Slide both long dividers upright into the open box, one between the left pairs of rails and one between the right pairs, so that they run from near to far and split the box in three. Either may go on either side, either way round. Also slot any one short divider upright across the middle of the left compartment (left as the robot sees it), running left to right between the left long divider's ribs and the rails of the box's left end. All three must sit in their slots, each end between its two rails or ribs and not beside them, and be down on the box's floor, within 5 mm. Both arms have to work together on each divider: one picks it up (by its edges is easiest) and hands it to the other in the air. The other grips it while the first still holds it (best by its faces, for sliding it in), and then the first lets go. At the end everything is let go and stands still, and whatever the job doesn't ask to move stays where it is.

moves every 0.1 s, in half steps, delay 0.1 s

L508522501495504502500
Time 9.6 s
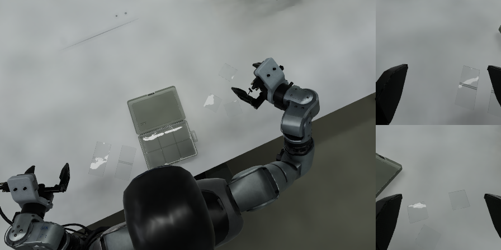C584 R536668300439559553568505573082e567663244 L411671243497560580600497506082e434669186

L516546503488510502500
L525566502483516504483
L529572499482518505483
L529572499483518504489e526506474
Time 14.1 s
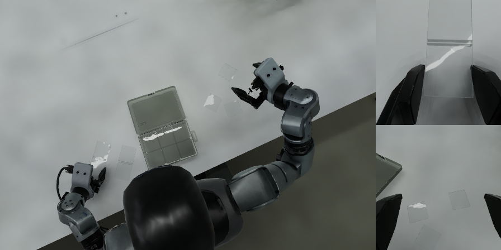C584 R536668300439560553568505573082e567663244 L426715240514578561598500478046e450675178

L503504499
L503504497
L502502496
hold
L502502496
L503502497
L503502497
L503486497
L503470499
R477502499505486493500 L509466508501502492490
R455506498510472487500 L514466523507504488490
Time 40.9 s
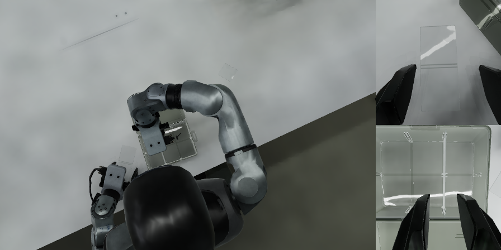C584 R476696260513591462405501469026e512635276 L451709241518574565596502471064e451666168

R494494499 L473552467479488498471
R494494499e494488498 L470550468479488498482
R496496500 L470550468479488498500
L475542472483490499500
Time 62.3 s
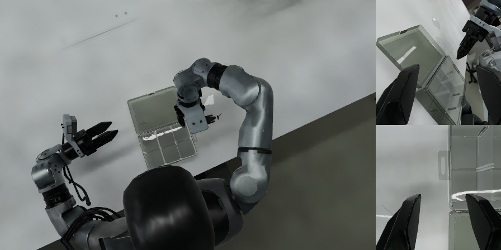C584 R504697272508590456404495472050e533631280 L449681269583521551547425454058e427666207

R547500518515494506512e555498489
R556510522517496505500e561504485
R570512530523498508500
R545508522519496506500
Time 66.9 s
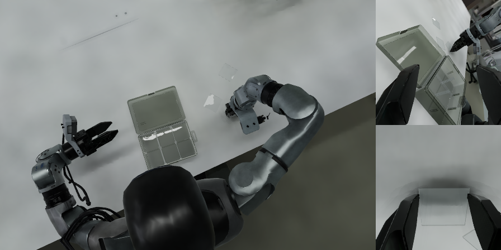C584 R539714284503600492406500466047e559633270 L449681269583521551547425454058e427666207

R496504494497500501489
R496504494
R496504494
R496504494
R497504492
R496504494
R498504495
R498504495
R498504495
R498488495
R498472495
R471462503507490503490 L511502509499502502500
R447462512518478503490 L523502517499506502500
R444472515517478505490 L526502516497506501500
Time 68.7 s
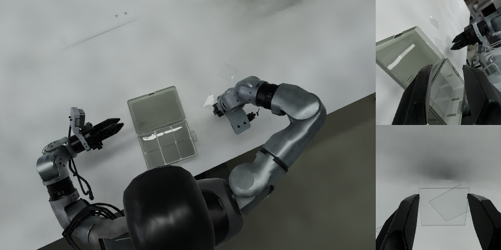C584 R526706286500600505413502451047e558630270 L454681273585522548546425453029e428667211

R436468516529476504490 L530506515497506503500
R442470514524480506490 L527502514499506502500
R441468511525480507490 L527502514498508504500
R434464511529478508490 L530504517496508505500
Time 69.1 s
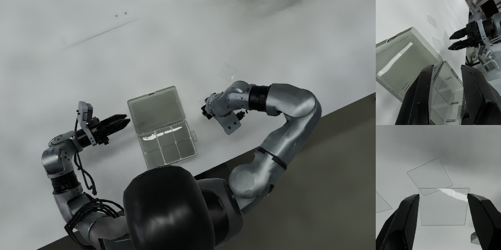C584 R517702287496598518419507441047e555630272 L458681275586524545545425452027e430667215

R440468509525478508490 L527504514497506503500
R439466506525480508490 L525504513497506503500
R431466503527478509490 L527504514497506503500
R431466499526478511490e477516514 L529502515497506503500
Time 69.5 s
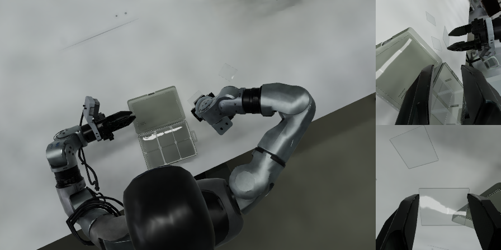C584 R507698287489595529427512433047e552631274 L463681278587526541545425451027e431667219

R431468494525480513490e475520513 L527502514497506503500
R427466492524482515490 L524502515498506506500
R422468488521480516490 L524500515498506506500
R450474496517488512490 L518502510
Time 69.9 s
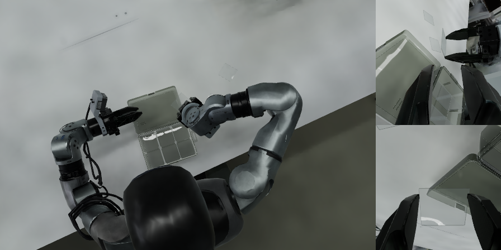C584 R496694285479590538435516426047e547634276 L467681280588528538545425451027e432667222

R458476497515490511490 L515502506
R462476497516490509490 L514500508
R457476493513490510490 L514498508501504503500
R465478496513492510490 L512498507
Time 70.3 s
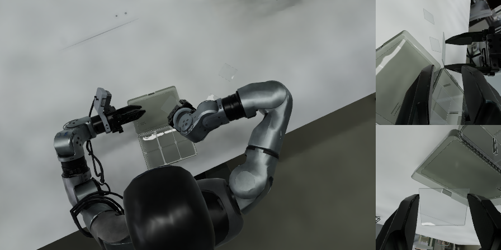C584 R489692283472586542439518423047e543636278 L469681281588529537545425451027e433667224

R470480498511494509490 L510500507
R474482500510494507490 L511498505
R478484499508494506490 L510498507
R480484500508494506490 L509498504499502502500
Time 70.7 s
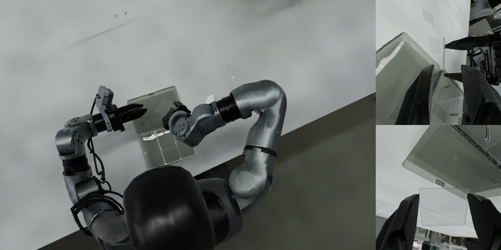C584 R485691282468584544440519422047e540637279 L470681282588529537545426451027e434667225

R480484500508496506490 L509496504e495490507
R478484499508496506490 L509498504e493490506
R480484500507496505490 L509496504
R488486503507496505490 L509496504
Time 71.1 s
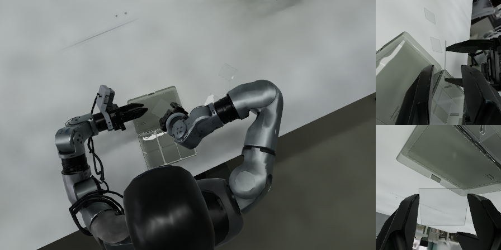C584 R483690281466582545442519421047e539638279 L470681282588531536546426451027e433666226

R489486504506498502490 L506496502
R491488505506498502490 L506494502
R492490503 L504494502
R496490505 L504494502
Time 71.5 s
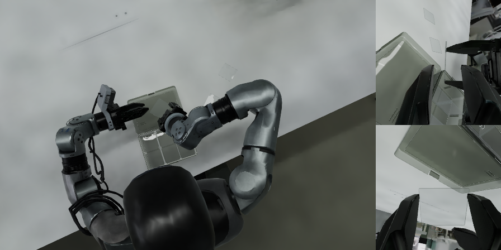C584 R482689281465581546443520421047e538638279 L471681283588531536546426451027e433666226

R496490505 L504496500
R495492502
R497494501
hold
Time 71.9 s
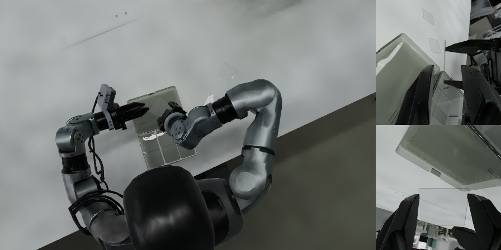C584 R481689281464581547442521421047e538637279 L471681283588530536546426451027e433666226

hold
hold
hold
L513506506499504497494
L524512510496506494494
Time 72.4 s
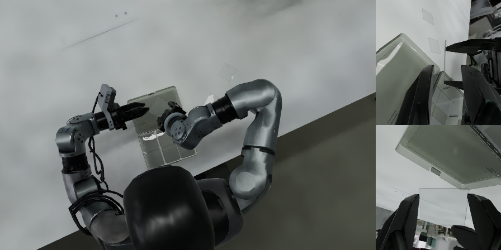C584 R481688281464580547443521421047e538637279 L472681283589530535545426450026e433666226

L525518513496506494500
L514518508495502496500
L512514507498500499495
L512510507500500500495
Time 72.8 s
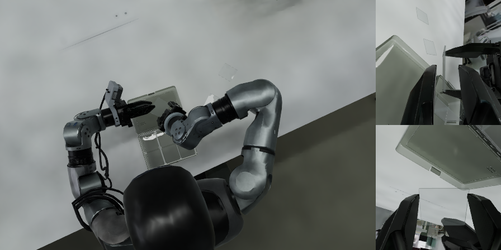C584 R481688281464580547443521421047e538637279 L475682284591527532540423450022e435666229

L512510507
L508510506
L508508506
L508508506
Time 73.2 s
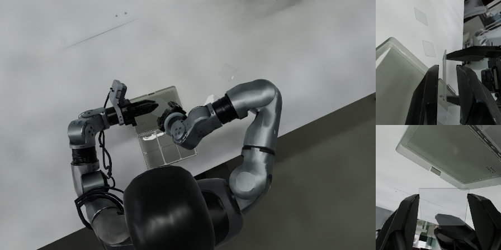C584 R481688281464580547443521421047e538637279 L478683285591526532540423450017e437667230

L507508505
L505508504
L503506503499498502484
L501504503499498502484
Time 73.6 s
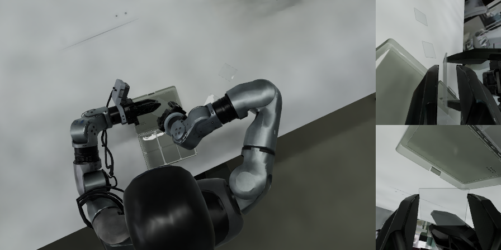C584 R481688281464580547443521421047e538637279 L480684286591526532540423450012e438667230

L500504500499498502494
hold
hold
hold
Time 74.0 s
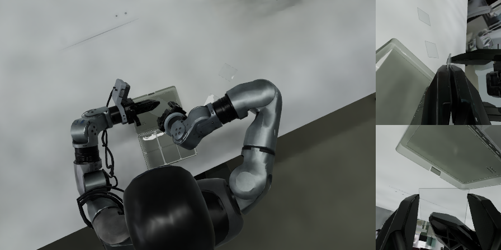C584 R481688281464580547443521421047e538637279 L479684286590528533542424450001e438668230

hold
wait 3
R499500502499500502514
R499500502499500502513
R500500500500500500509
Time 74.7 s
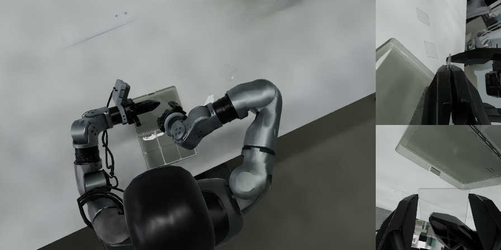C584 R481688281464580547443520421053e538637279 L480684286591527532540423450001e438668230

L495504502
L495504502
L495502502
R510482487 L497502503
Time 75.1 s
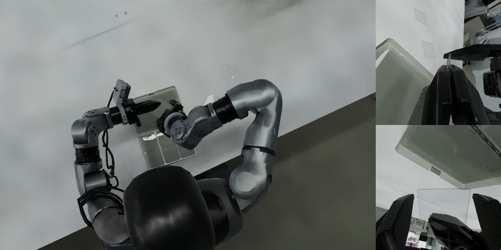C584 R481688281464580547443521421058e538637279 L480684286591527532540423450001e438668230

R519462476 L497502503
R522460468497498501500 L492504488510504511500
R519472471496496500500 L485504474519510521500
R516486479494496499500 L484502461528516527500
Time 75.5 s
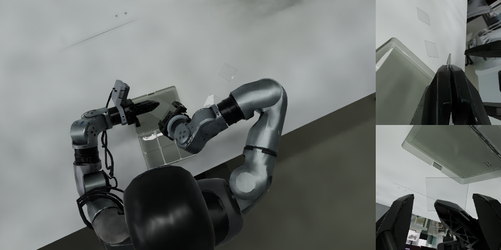C584 R483683279463580548442521421058e540634279 L479684286590528533542424450001e438668230

R514492482494496498500 L490500458529518528500
R515498485494496498500 L490500457529518528500
R514500487494496498500 L490498457529518530500
R516502489495496496500 L490496457527520529500
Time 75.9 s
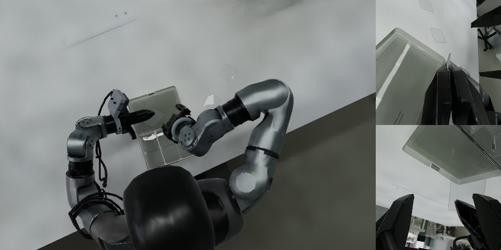C584 R486681276463581545444519420058e543632278 L475685278587539530549443434001e432667222

R514506488495496496500 L492496457528520527500
R513508490495498496500 L494498454528520527500
R511508494495498496500 L496498453528522527500
R511510494495500496500 L501498452527522529500
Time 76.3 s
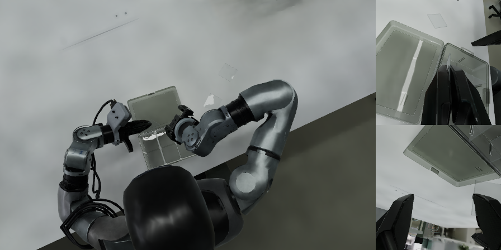C584 R488681275463582544445519418058e544631277 L473685270583549527548463421001e428665215

R509512493495500496500 L505502452525524528500
R507512494495500496500 L508512451523522527500
R504512495495500496500 L507516457520520524500
R504512495495500496500 L509516465516516518500
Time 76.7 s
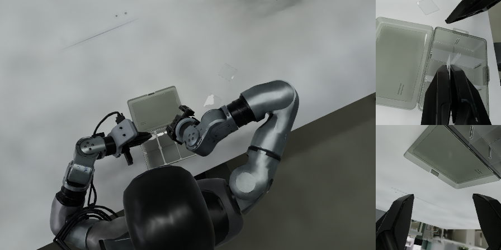C584 R489681275464583543446519418058e545631277 L474685263578558524542480412001e426663210

R504512495495500496500 L507514473513512514500
R505510498 L503514477510508513500
R506510496 L502514481508506512500
R506510496 L503512484505506509500
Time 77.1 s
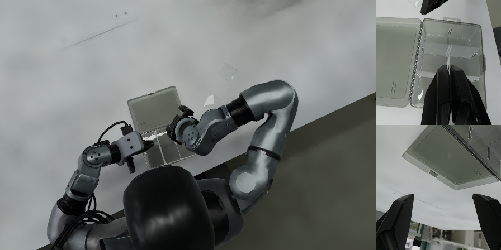C584 R488682275464583542446518418058e545632277 L475688256574563523535492407001e425662205

R506510496 L502512486503506508500
R503508497 L499510487504504506500
R501504498 L499512487504504506500
L501510487504504506500
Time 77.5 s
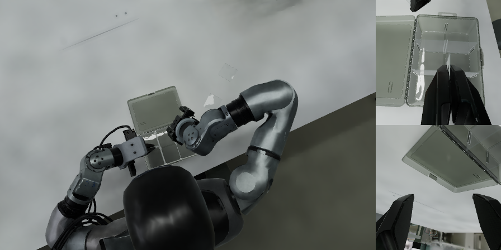C584 R489683275465584541446518417058e545632277 L476689254572565522532496405001e424661203

R500502500 L499508491504502506500
L499506493
L497506497
L498504499
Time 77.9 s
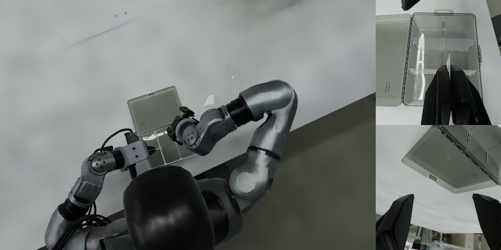C584 R489683275465584541446518417058e544632277 L476690253571567522531498405001e424661202

L498504499
L498504499
L499504497
L499504497
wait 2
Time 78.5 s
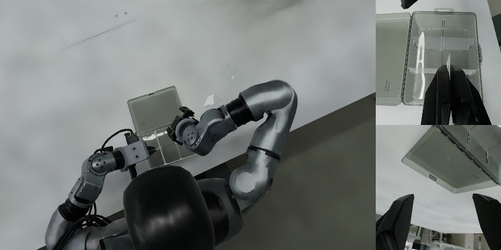C584 R489683275465584541446518417058e544632277 L476690253571567522531499405001e424661202

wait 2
L495504502498500506500
L489508504497500512500
L489506504497500512500
L495506502499500506500
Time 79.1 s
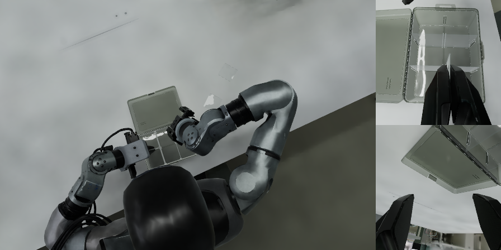C584 R489683275465584541446518417058e544632277 L475691253568570522531499405001e424660203

L499506502
L498506504
L499508502
L501508503
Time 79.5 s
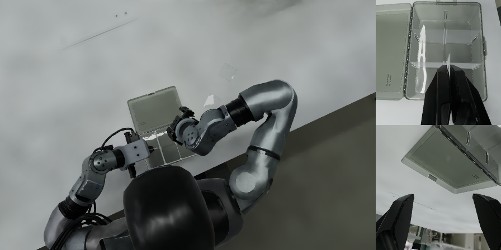C584 R489683275465584541446518417058e544632277 L474692253567571521531499405001e424660203

L501508503
L501508503
L501506503
L502504501
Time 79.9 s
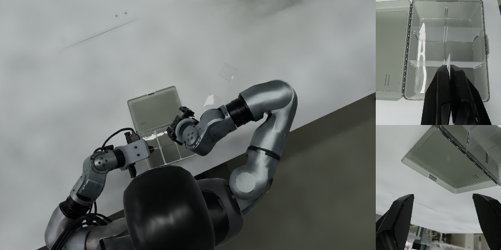C584 R489683275465584541446518417058e544632277 L474694253567571521531499405001e424661203

hold
hold
hold
hold
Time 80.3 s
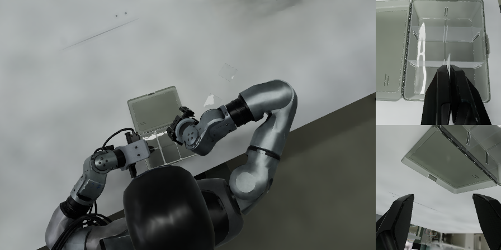C584 R489683275465584541446518417058e544632277 L474694253567571521531499405001e424661203

L503500503
L503500503500498500500
hold
L499502502
L502502501
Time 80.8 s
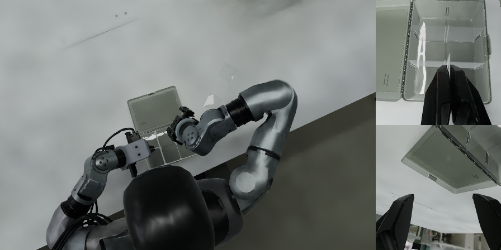C584 R489683275465584541446518417058e544632277 L474695253567571522532499405001e425661203

L501502503
L501506503
L501506503
L502504501
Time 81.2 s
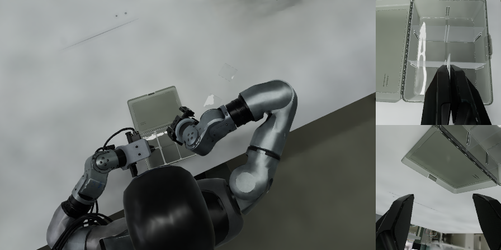C584 R489683275465584541446518417058e544632277 L475695254567571522532499405001e425661203

hold
hold
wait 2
L501504498
L503510497
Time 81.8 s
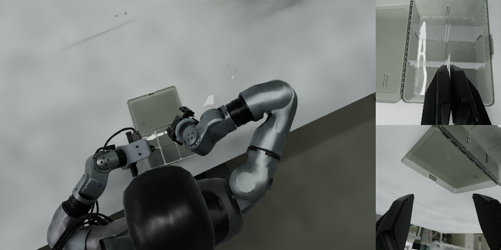C584 R489683275465584541446518417058e544632277 L475696254567571522532499405001e425662203

L503512499
L500510500
L497508501
L498508499
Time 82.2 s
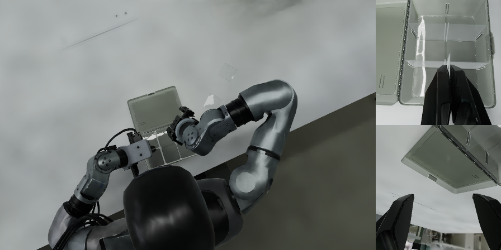C584 R489683275465584541446518417058e544632277 L475697253567571522532499405001e425662203

L500506500
hold
L500504500
hold
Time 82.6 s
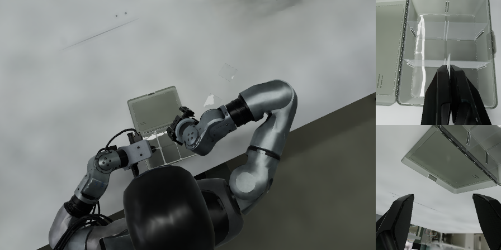C584 R489683275465584541446518417058e544632277 L475698253567571522532499405001e425663202

L500504500
L499504502
L499506502
L498506504
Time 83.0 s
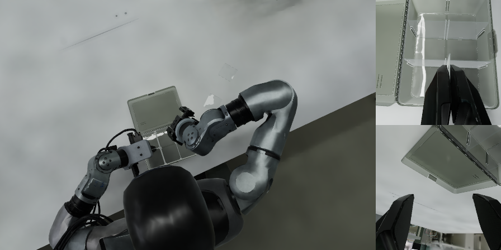C584 R489683275465584541446518417058e544632277 L475699253567571522532499405001e426663202

L499504502
L500504500
hold
hold
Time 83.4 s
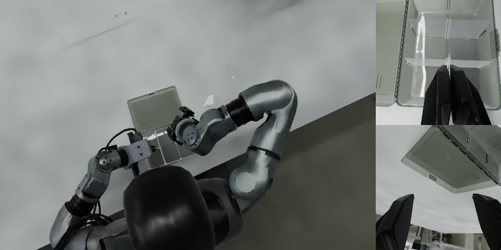C584 R489683275465584541446518417058e544632277 L475700254567571522532499405001e426663202

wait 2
L500506500
L500510500
L500514500
L500514500
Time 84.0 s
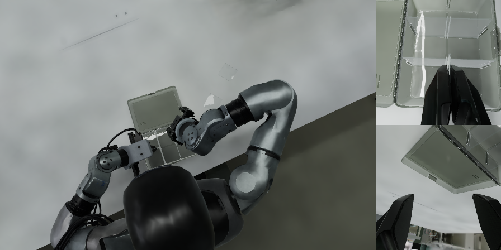C584 R489683275465584541446518417058e544632277 L475701254567571522532499405001e426663202

L501512498
L500512500
L500512500
L500514500
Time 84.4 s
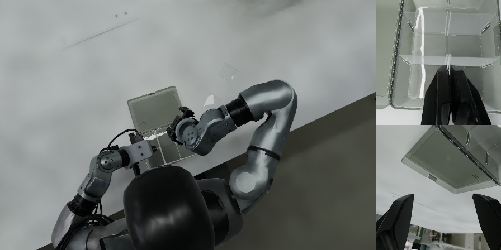C584 R489683275465584541446518417058e544632277 L475703254567571522532499405001e426664202

L501514498500502500500
L501512498
L500510500
L500508500
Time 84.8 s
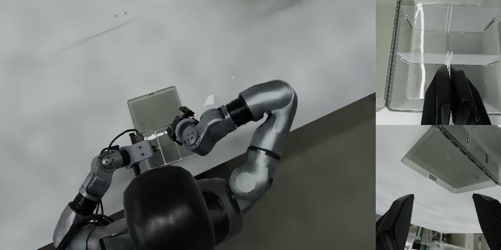C584 R489683275465584541446518417058e544632277 L475705254567571522531500405001e427665202

L501506498
hold
hold
hold
